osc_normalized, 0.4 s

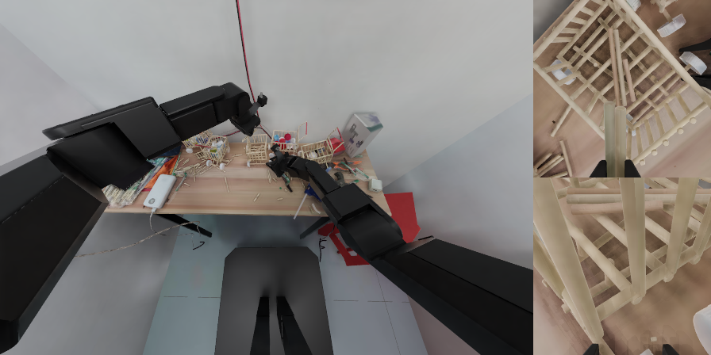R 633 10 22, 53 66 -53, 78 -62 1, 29. L 656 90 188, 20 -13 -97, -71 -70 -5, 8. Base. Camera 218 27 608, 49 0 -87, -1 -100 0

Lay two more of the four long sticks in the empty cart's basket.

[0.000, 0.000, 0.000, 0.000, 0.000, 0.000, 0.55, 0.206, -0.126, -0.207, -0.033, -0.056, 0.228, 0.89, 0.000, 0.000, 0.000]
